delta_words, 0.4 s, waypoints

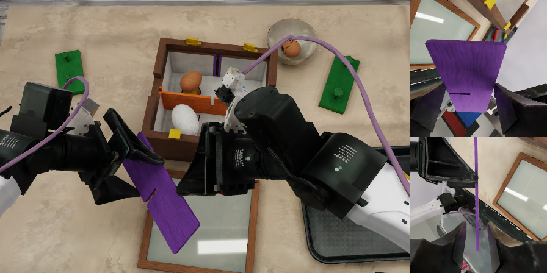R -20 604 180, -74 64 20, 67 70 24, 33. L -109 660 217, 68 71 18, 56 -66 50, 76. Camera 855, 0 92 40, 100 0 0

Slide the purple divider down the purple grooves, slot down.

R left 18 down 15 away 4 tipaway 0 open 1 L near 1 close 12
